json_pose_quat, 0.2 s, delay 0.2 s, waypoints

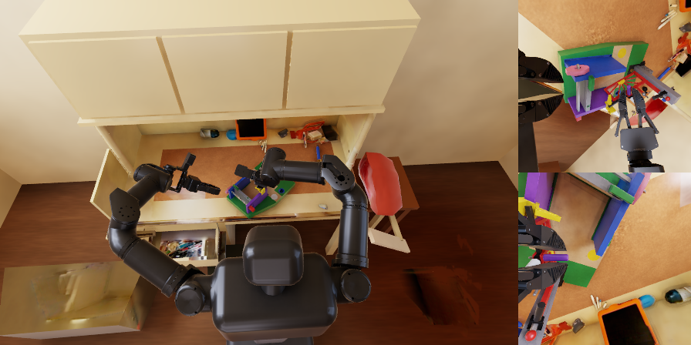R 557 4 127, 56 6 -83, 79 -36 51, 17. L 483 210 143, -3 -82 -57, -72 -38 58, 17. Camera -165 36 1249, 55 -2 -83, -5 -100 -1
{"right": {"position": [0.557, 0.004, 0.127], "rotation": [0.143, 0.783, 0.548, 0.256], "gripper": 0.017}, "left": {"position": [0.483, 0.210, 0.143], "rotation": [0.429, 0.814, -0.352, 0.170], "gripper": 0.017}}

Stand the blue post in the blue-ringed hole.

{"right": {"position": [0.553, 0.003, 0.133], "rotation": [0.144, 0.783, 0.548, 0.256], "gripper": 0.020}, "left": {"position": [0.484, 0.210, 0.144], "rotation": [0.429, 0.814, -0.353, 0.169]}}
